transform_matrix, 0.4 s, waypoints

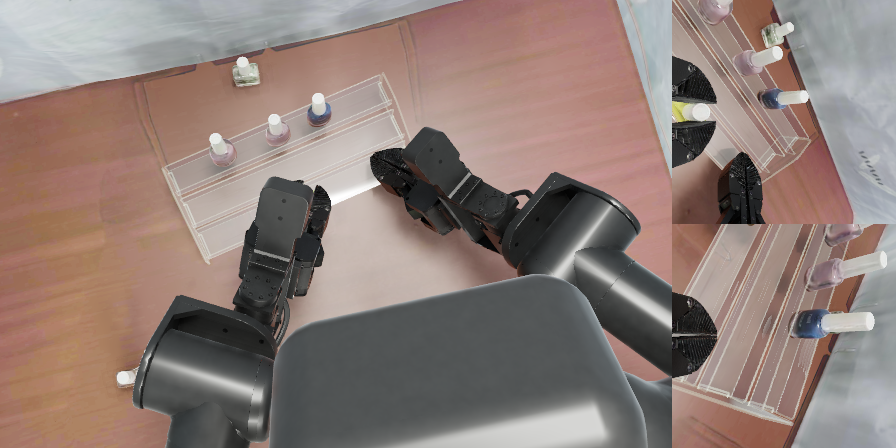R 351 -97 37, 61 38 -69, 54 -84 1, 0. L 317 15 130, 59 -38 -71, -54 -84 0, 16. Camera 112 38 1137, 16 -5 -99, -29 -96 0
right matrix: 0.578 0.541 0.611 0.351 0.381 -0.841 0.384 -0.097 0.722 0.010 -0.692 0.037; gripper: 0.000
left matrix: 0.595 -0.543 0.593 0.317 -0.384 -0.840 -0.383 0.015 0.706 0.000 -0.708 0.130; gripper: 0.016

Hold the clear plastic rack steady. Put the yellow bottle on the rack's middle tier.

right matrix: 0.591 0.543 0.597 0.344 0.387 -0.840 0.381 -0.098 0.708 0.006 -0.706 0.030
left matrix: 0.634 -0.437 0.638 0.352 -0.306 -0.900 -0.312 0.029 0.710 0.003 -0.704 0.134; gripper: 0.000
